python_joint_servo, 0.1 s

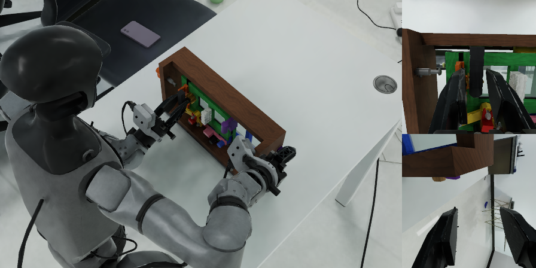R joints -34 -102 51 -37 25 30 -15, 319 -246 180, 88 4 -48, 48 -11 87, 46. L joints -25 24 -64 16 -4 -37 68, 300 38 133, 94 -6 34, -7 -100 1, 22. Camera -168 -475 1054, 40 38 -84, 69 -72 0
right.servo_j([-0.599, -1.775, 0.893, -0.644, 0.437, 0.517, -0.255])
right.gripper.move(0.046)
left.servo_j([-0.439, 0.422, -1.118, 0.275, -0.071, -0.649, 1.181])
left.gripper.move(0.022)

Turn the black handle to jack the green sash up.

right.gripper.move(0.047)
left.servo_j([-0.447, 0.426, -1.114, 0.275, -0.074, -0.645, 1.176])
left.gripper.move(0.000)
